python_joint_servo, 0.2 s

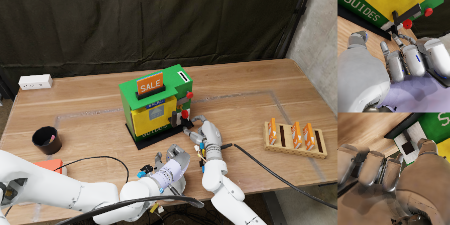R joints -59 -6 -25 -93 -30 -24 -28, 612 -95 62, 66 49 -57, -60 80 0, 37, tips -66 -137 231, -62 -186 232, -30 -142 132, -9 -145 129, 10 -152 121. L joints -34 41 146 -120 110 27 -34, 492 22 96, 95 19 -27, 19 -98 0, 31, tips -56 152 216, -56 194 217, -24 157 120, -4 160 116, 15 165 107. Camera 35 94 876, 62 -11 -77, -18 -98 0
right.servo_j([-1.026, -0.101, -0.437, -1.620, -0.524, -0.418, -0.488])
right.gripper.move(0.037)
right.move_thumb(-0.066, -0.137, 0.231)
right.move_index(-0.062, -0.186, 0.232)
right.move_middle(-0.030, -0.142, 0.132)
right.move_ring(-0.009, -0.145, 0.129)
right.move_little(0.010, -0.152, 0.121)
left.servo_j([-0.586, 0.719, 2.542, -2.094, 1.921, 0.469, -0.586])
left.gripper.move(0.031)
left.move_thumb(-0.056, 0.152, 0.216)
left.move_index(-0.056, 0.194, 0.217)
left.move_middle(-0.024, 0.157, 0.120)
left.move_ring(-0.004, 0.160, 0.116)
left.move_little(0.015, 0.165, 0.107)

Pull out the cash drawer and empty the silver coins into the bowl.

right.servo_j([-0.999, -0.088, -0.441, -1.580, -0.523, -0.413, -0.494])
right.gripper.move(0.036)
left.gripper.move(0.030)
left.move_thumb(-0.057, 0.152, 0.216)
left.move_index(-0.056, 0.195, 0.217)
left.move_little(0.015, 0.166, 0.107)
